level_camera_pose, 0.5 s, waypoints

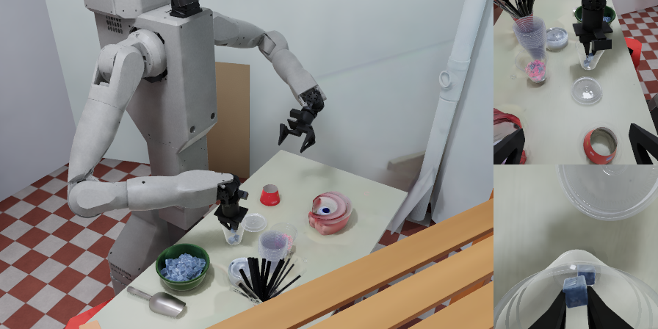R -48 1120 1232, 6 99 12, 91 -1 -41, 17. L 165 920 1466, -47 51 -72, -84 0 55, 90. Camera 1175, 0 56 83, 100 0 0
R488780558506599512591499459017 L541730616453551428416500555090

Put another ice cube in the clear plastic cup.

R488780558506599512591499459030 L541730616453551428416501555090
